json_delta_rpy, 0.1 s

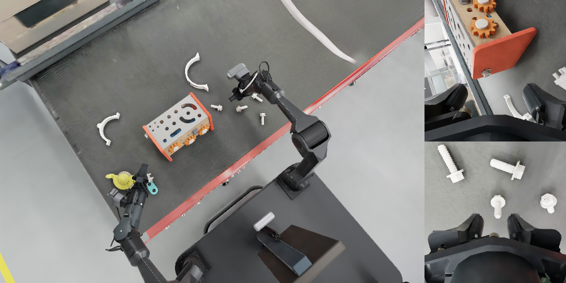R 431 -343 92, 34 -4 -94, 5 100 -2, 32. L 383 186 171, 65 -60 -47, -19 46 -87, 71. Camera 165 47 1021, 18 -15 -97, -64 -77 1

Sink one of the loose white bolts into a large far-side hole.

{"right": {"position": {"x": 0.0, "y": -0.9, "z": -0.3}, "rotation": {"roll": 0.0, "pitch": -0.3, "yaw": 0.0}, "grip": 0.38}, "left": {"grip": 0.84}}
